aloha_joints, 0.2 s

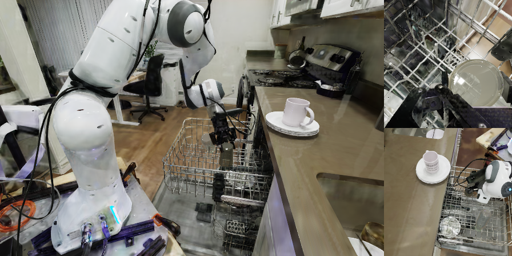R joints -4 37 18 -111 -52 117 -33, 552 11 83, -9 -59 -80, -99 13 2, 65. Camera -31 -491 580, 53 72 -45, 81 -59 0
[-0.062, 0.639, 0.318, -1.930, -0.905, 2.045, -0.572, 0.73]

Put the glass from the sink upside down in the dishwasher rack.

[-0.052, 0.673, 0.316, -1.889, -0.914, 2.045, -0.557, 0.28]
